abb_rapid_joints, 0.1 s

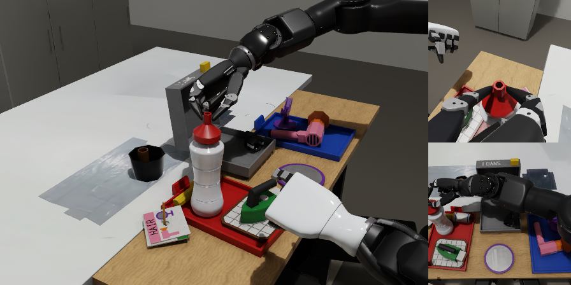R joints -92 -5 88 40 62 4 11, 459 250 213, -35 79 -51, 91 42 3, 17, tips 21 74 203, 16 113 201, 3 68 134, -20 76 137, -43 84 138. L joints 28 47 -3 -37 17 1 20, 274 278 138, 57 -75 -34, 76 33 56, 58, tips 4 76 186, 9 154 181, 20 97 133, 42 104 129, 65 111 125. Camera 57 906 578, 45 -76 -48, -86 -51 1
T_ROB_R: MoveAbsJ [-92.4,-4.7,88.5,39.7,61.6,4.1,11.2], vmax, fine, tool0;
T_ROB_R: g_MoveTo 16.6;
T_ROB_R: Set_thumb [20.5,74.2,203.4];
T_ROB_R: Set_index [16.4,113.2,201.3];
T_ROB_R: Set_middle [3.3,68.4,134.4];
T_ROB_R: Set_ring [-20.2,76.2,136.7];
T_ROB_R: Set_little [-43.0,84.4,138.0];
T_ROB_L: MoveAbsJ [28.1,47.3,-3.0,-37.2,17.4,1.0,20.2], vmax, fine, tool0;
T_ROB_L: g_MoveTo 58.3;
T_ROB_L: Set_thumb [4.4,75.9,186.1];
T_ROB_L: Set_index [8.8,153.9,181.3];
T_ROB_L: Set_middle [19.6,96.7,132.6];
T_ROB_L: Set_ring [41.8,103.6,128.8];
T_ROB_L: Set_little [64.6,110.9,125.5];

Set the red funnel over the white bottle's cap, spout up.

T_ROB_R: MoveAbsJ [-92.5,-4.9,88.4,39.6,61.7,4.0,11.3], vmax, fine, tool0;
T_ROB_R: g_MoveTo 34.2;
T_ROB_R: Set_thumb [20.7,71.1,203.8];
T_ROB_R: Set_index [16.7,118.3,202.3];
T_ROB_R: Set_middle [3.4,68.4,134.4];
T_ROB_L: g_MoveTo 61.8;
T_ROB_L: Set_thumb [4.5,76.2,186.1];
T_ROB_L: Set_index [8.8,153.7,181.3];
T_ROB_L: Set_little [64.6,110.9,125.4];
